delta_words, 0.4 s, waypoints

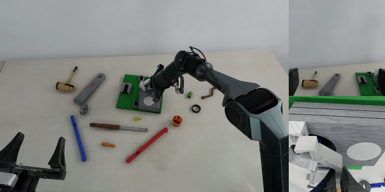R 18 632 461, -52 85 12, -15 5 -99, 7. L -253 446 172, 10 -5 99, 99 3 -10, 100. Camera 714, 0 83 56, 100 0 0

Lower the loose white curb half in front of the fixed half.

R right 1 down 12 near 10 tipnear 3 tipright 1 close 7 L right 0
